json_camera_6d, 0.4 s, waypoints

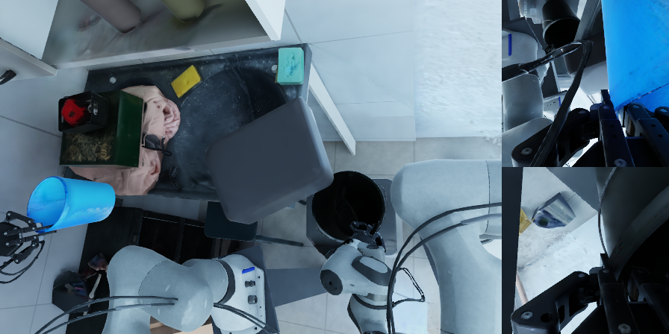R 407 203 1149, 59 -27 76, -69 -66 31, 13. L -506 158 880, 91 -18 38, -22 -97 7, 10. Camera 950, -43 -24 -87
{"right": {"position": [0.407, 0.203, 1.149], "rotation": [-0.418, 0.703, 0.575, -0.688, -0.658, 0.306], "gripper": 0.013}, "left": {"position": [-0.506, 0.158, 0.880], "rotation": [-0.356, 0.147, 0.923, -0.219, -0.973, 0.070], "gripper": 0.010}}

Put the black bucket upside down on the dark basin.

{"right": {"position": [0.386, 0.181, 0.992], "rotation": [-0.072, 0.650, 0.757, -0.618, -0.625, 0.477], "gripper": 0.000}, "left": {"position": [-0.506, 0.158, 0.880], "rotation": [-0.357, 0.147, 0.923, -0.219, -0.973, 0.070], "gripper": 0.000}}
